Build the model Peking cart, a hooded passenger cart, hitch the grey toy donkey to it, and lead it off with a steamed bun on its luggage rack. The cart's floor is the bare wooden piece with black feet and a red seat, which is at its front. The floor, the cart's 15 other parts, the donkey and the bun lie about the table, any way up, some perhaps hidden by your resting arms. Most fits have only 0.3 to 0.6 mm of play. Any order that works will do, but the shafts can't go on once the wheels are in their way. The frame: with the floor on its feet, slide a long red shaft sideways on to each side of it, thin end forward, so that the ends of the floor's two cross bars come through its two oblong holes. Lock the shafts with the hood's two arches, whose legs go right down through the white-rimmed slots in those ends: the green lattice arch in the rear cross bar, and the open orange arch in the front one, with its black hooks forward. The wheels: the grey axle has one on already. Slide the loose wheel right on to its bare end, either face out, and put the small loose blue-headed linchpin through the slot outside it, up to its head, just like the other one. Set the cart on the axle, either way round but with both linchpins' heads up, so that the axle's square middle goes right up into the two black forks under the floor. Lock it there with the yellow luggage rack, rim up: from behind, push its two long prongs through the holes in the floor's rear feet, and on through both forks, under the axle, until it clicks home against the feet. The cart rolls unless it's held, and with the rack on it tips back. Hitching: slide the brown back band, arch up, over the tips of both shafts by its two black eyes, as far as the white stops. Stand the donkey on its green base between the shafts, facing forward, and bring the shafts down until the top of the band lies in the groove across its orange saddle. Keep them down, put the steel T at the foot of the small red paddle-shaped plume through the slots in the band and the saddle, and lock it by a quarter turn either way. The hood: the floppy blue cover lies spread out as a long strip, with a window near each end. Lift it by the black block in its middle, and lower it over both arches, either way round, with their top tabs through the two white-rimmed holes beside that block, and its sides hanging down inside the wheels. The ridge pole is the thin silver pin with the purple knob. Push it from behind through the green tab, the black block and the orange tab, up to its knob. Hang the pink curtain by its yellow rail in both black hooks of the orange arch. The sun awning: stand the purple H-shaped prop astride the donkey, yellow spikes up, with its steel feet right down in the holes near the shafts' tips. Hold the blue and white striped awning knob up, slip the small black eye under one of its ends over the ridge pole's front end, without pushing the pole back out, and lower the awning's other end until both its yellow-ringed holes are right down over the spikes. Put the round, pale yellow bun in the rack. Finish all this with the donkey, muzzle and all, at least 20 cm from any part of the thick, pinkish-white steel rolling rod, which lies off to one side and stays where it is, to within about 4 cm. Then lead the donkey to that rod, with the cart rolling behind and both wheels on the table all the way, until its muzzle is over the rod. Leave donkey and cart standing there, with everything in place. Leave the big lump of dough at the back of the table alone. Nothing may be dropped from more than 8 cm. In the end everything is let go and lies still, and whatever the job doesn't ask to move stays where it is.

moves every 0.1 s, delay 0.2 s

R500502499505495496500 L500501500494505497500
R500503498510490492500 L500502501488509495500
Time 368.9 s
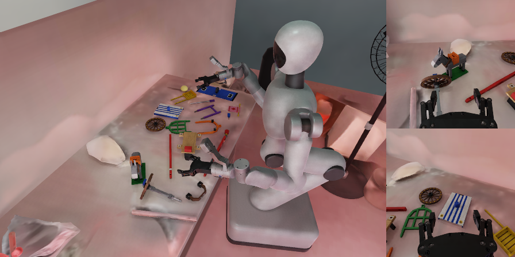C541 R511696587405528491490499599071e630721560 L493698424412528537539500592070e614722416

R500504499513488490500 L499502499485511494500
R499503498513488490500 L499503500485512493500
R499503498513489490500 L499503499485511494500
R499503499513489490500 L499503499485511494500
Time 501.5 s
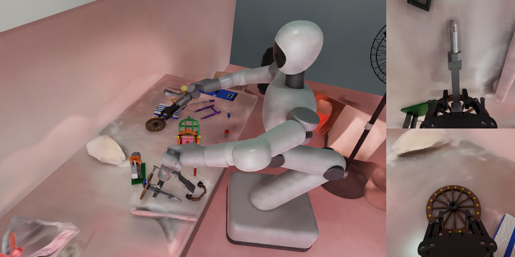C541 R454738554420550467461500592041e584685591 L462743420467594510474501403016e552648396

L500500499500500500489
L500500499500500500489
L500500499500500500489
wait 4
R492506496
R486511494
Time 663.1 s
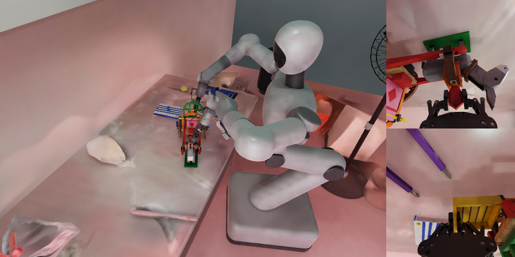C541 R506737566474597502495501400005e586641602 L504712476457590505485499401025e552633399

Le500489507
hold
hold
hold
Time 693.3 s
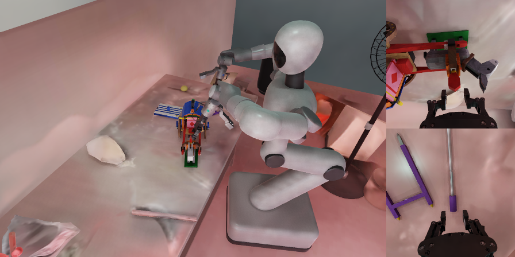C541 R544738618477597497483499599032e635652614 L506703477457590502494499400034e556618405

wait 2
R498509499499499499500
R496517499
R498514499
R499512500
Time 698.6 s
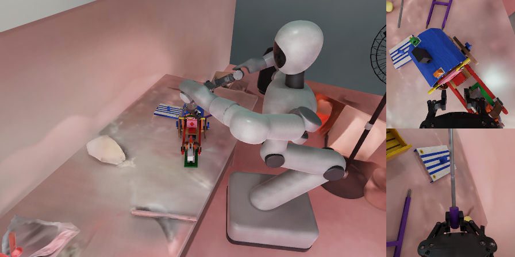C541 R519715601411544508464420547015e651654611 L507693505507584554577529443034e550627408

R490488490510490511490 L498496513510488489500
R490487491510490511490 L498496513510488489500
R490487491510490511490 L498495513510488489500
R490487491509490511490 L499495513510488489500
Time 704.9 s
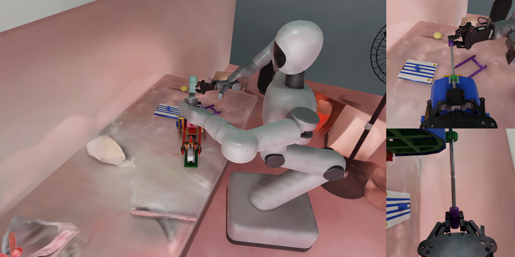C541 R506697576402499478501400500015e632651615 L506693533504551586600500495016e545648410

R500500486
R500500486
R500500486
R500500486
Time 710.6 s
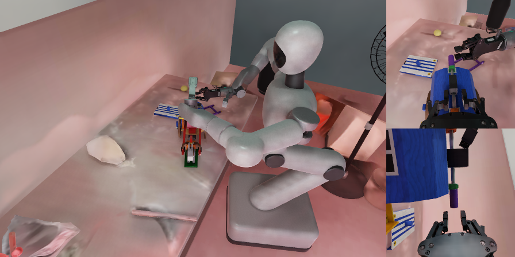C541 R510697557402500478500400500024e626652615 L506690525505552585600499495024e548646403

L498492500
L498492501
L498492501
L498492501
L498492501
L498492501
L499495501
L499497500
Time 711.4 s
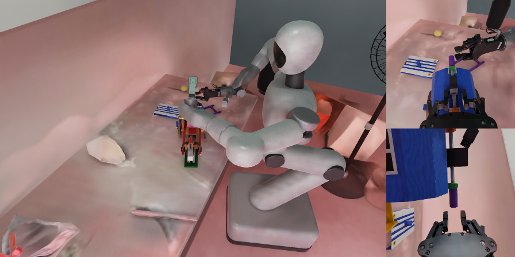C541 R510697557402499478501400500024e626652615 L506689525504551586600500495024e548646403

L499498500
L499498500
L500498500
L500498500
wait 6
R498505512494504499540
R496510524488509498540
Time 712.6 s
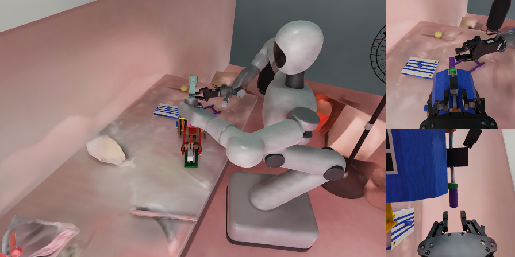C541 R510697557402499478501400500024e626652615 L506688525504551586600500495024e548646403

R495514528486511497534
R495514526486511498515
R495513526486511498506
R495513526486511498500
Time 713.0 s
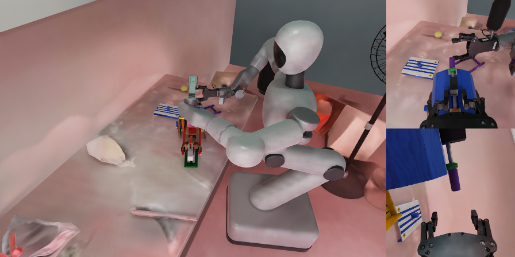C541 R508701569400499494500402520067e624653615 L506688525504551586600500495024e548645403

R495512527486511498500
R495512527486511498500
R494511527487511498500
R494512527487511498500
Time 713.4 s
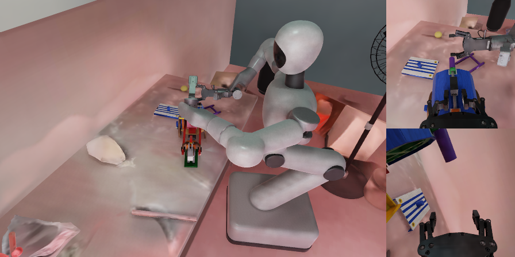C541 R506707581401503510501408540069e620654615 L506688525504551586600500495024e548645403

R494511527486511498500
R494511527486511498500
R494510527486511499500
R494511527486511499500e499506499
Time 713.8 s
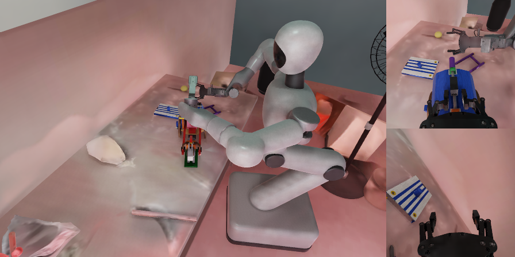C541 R504712593404510525507418557069e618655615 L506688525504551586600500495024e548645403

R494511527486511498500e500506500
R495513528486511498500
R495512527487511498500
R494512527486511498500
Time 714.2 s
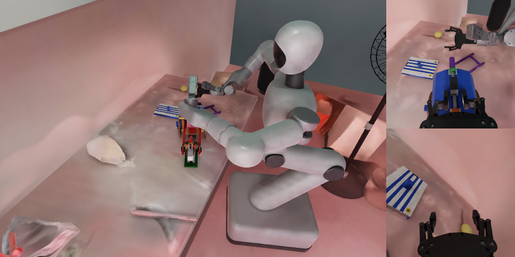C541 R502717605409519538515432571069e618656614 L506688525504551586600500495024e548645403

R494510527486511499500
R493509528487512499500
R493510527486511498500
R492509526486511499500
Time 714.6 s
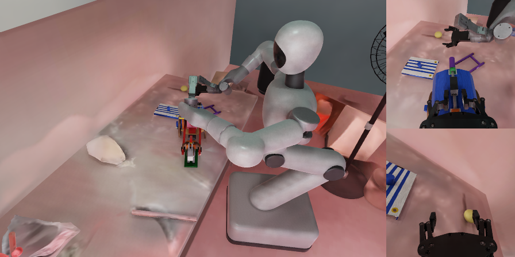C541 R501723617418531548527447580069e616656614 L506688525504551586600500495024e548645403

R493508528487512499500
R492509527486511499500
R493509528486511498500
R493509529487511498500
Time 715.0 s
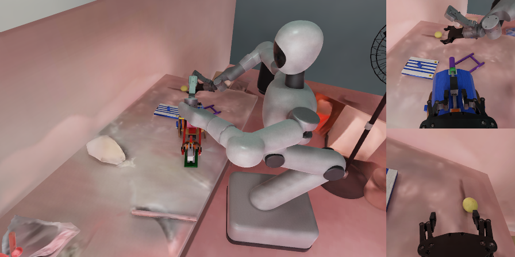C541 R499728628427544552539463585069e613657614 L506688525504551586600500495024e548645403

R492509528487511499500e493507498
R493510528486512499500e492509497
R497508516491507499500
R497506514493506499500
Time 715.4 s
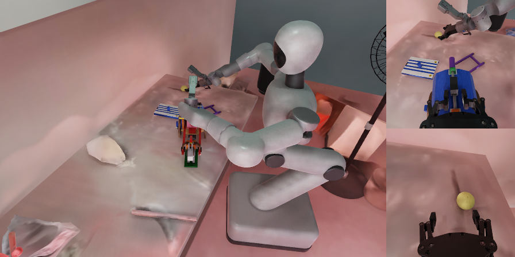C541 R497733640437556554552479583069e611658613 L506688525504551586600500495024e548645403

R497509515491507498500
R496506517492507499500
R496502509496504500500
R497502507496503500500
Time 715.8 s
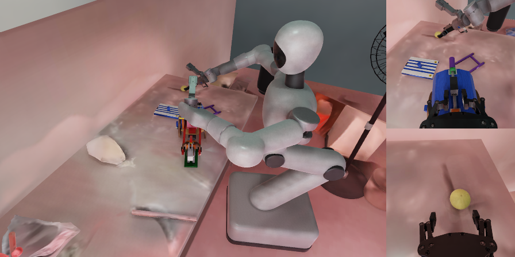C541 R496736646443563553559487579069e608660612 L506688525504551586600500495024e548645403

R497504507495503499500
R497502508496503499500
R497502505496503500500
R497502505496503500500
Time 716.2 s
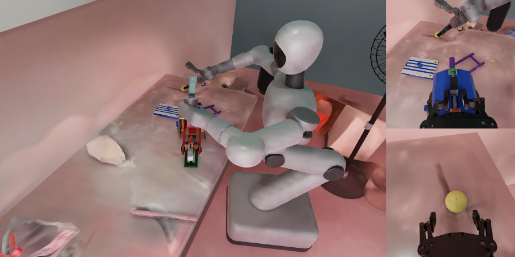C541 R496737649446567552563491577069e606660612 L506688525504551586600500495024e548645403

R498502505497502500500
R497502504497502500500
R498502504497502499500
R498501501
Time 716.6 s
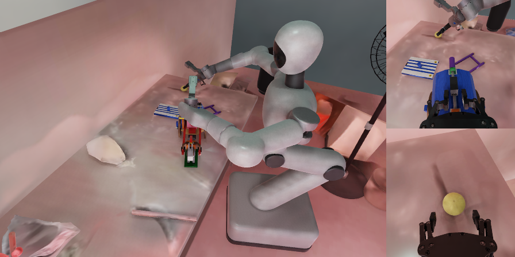C541 R495738652448569551566494575069e604661611 L506688525504551586600500495024e548645403

hold
R498500498
R498500498
R499500498
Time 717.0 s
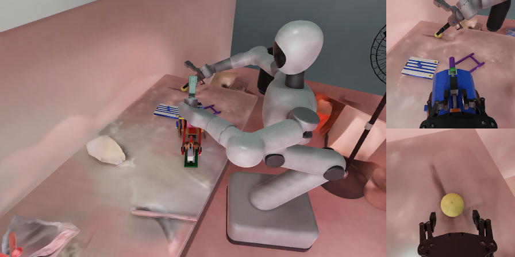C541 R495738652449570550566495575069e603661610 L506688525504551586600500495024e548645403

R499500498
R499500498
R499500498
hold
R499500498
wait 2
R495507504
R491512508
R494511508
R496510507
R496510507
R496510507
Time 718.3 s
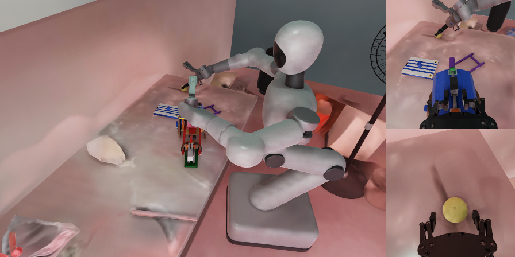C541 R491742655448570549566496575069e599663609 L506688525504551586600500495024e548645403

R497509506
R499506504
R500505504
R499505505
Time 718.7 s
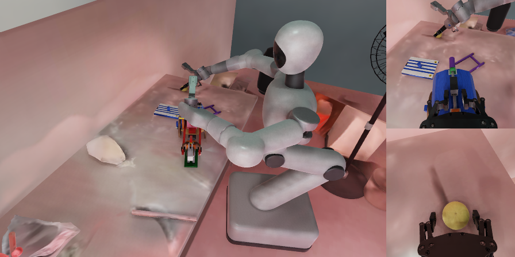C541 R489745656448570550566496575069e596665607 L506688525504551586600500495024e548645403

R499505504
R499505503
R499506504
R500505504
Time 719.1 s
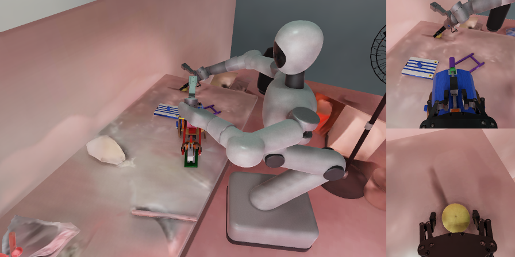C541 R488746657448570550566496575069e594666606 L506688525504551586600500495024e548645403

R501503503
R502502502
R502502501500500500495
R502502501500500500495
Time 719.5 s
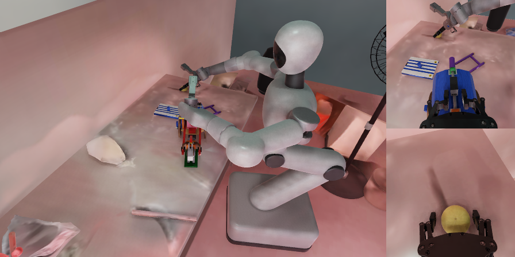C541 R488747658449570550566496575069e593666605 L506688525504551586600500495024e548645403

R501501501500500500492
R501501501500500500492
R501501501500501500492
R501500501501501500492
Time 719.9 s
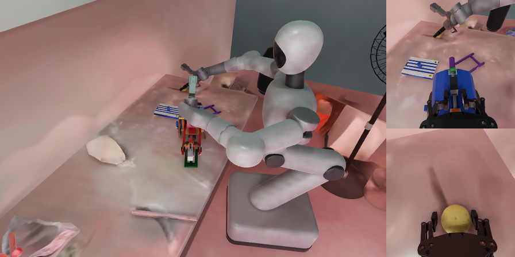C541 R488747658448570549566496575060e593667605 L506688525504551586600500495024e548645403

R501500501501500500492
R501501501500500500492
R501501501500500500492
R501501501500500499492
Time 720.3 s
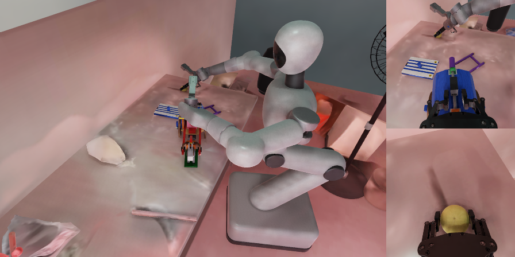C541 R488747658448570550566496575050e593667605 L506688525504551586600500495024e548645403

R501501501500500499492
R501500501500500500492
R501500501500500500492
R501500501500500500495
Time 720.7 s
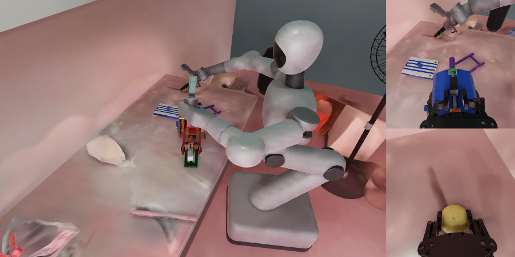C541 R488747658449570550566496575044e593667605 L506688525504551586600500495024e548645403

R501500501500500500495
R501500501500500500506
hold
hold
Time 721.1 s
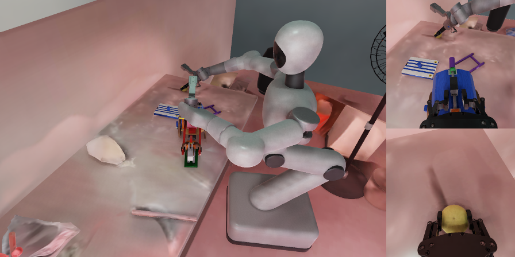C541 R488747658449570549566496575044e594666606 L506688525504551586600500495024e548645403

hold
R502483490501494500500
R504465479500488500500
R504463473500484500500
R504471469500482500500
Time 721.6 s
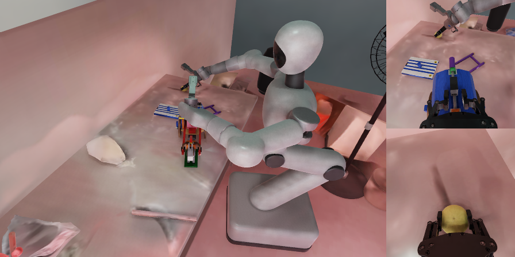C541 R489741654445571545560495580044e598663608 L506688525504551586600500495024e548645403

R505479467500482500500
R505481468500482500500
R503489481500490500500
R504489481500490500500
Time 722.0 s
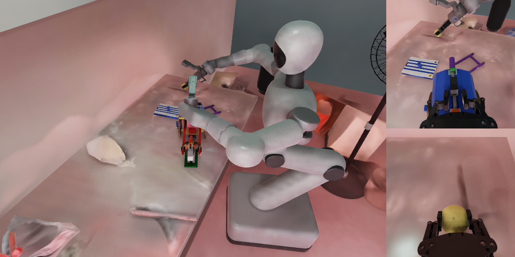C541 R491732640435571529536495593044e609657613 L506688525504551586600500495024e548645403

R505487472500484500500
R505485468500482500500
R506486468500482500500
R506487467499482500500
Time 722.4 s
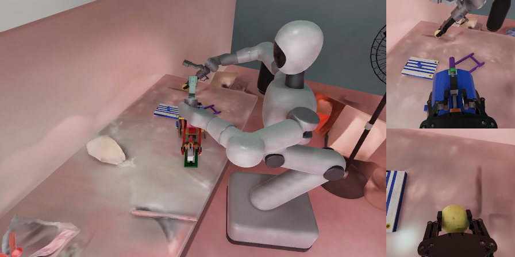C541 R492727630431571515517495598044e615654614 L506688525504551586600500495024e548645403

R506488468499482500500
R505489468500482500500
R505490468500482500500
R506491468499482500500
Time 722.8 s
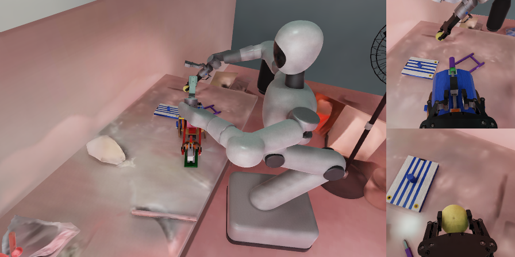C541 R495723615430571496490496599044e619653615 L506688525504551586600500495024e548645403

R506492468499483500500e503504500
R505493468500483501500e500505500
R506495466499482500500
R506496466499481500500
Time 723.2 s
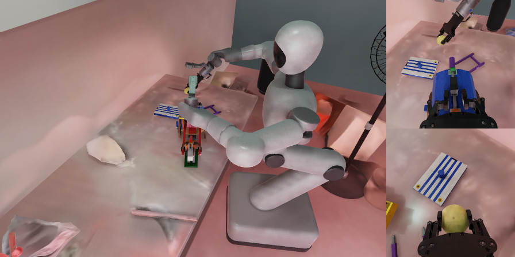C541 R497719602433571477464497593044e619653615 L506688525504551586600500495024e548645403

R504494467499482500500
R504496468500482500500
R504497468500482501500
R505498467499482500500
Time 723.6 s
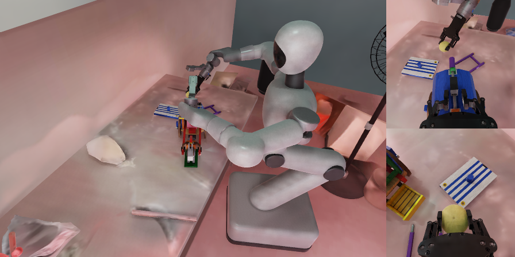C541 R500718588443571459440498580044e617654614 L506688525504551586600500495024e548645403

R505499468499482500500
R504500467499482500500
R505502467500482500500
R504504468500482500500
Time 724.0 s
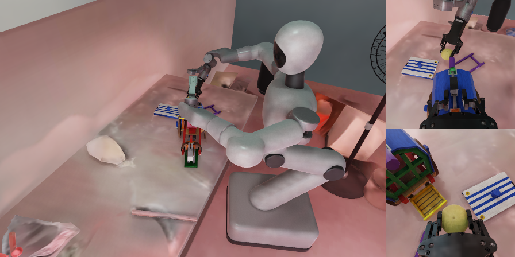C541 R503718574456571445421499562044e611655613 L506688525504551586600500495024e548645403

R504506472499485500500e482510494
R502505480499489500500e487510495
R502508485499492500500
R501509488500494500500
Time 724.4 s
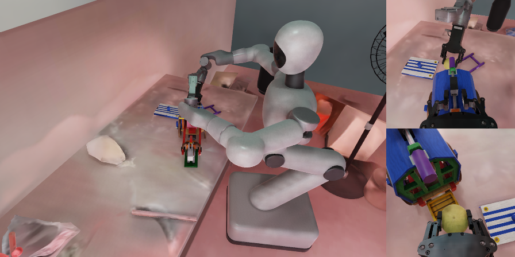C541 R505719563469570436410500543044e604657612 L506688525504551586600500495024e548645403

R502509490500495500500
R502508492500495500500
R501508494500496500500
R501506494500497500500
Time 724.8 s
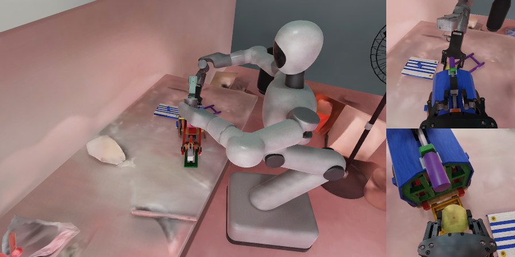C541 R506722558474570433407500536044e601659610 L506688525504551586600500495024e548645403

R502506495500497500500
R501506495500497500500
R501506495500497499500
R501504496
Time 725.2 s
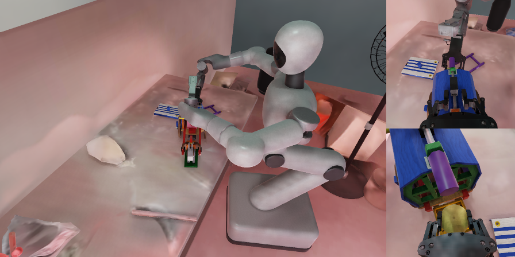C541 R506724556477570432405499532044e600660609 L506688525504551586600500495024e548645403

R500503498
hold
hold
hold
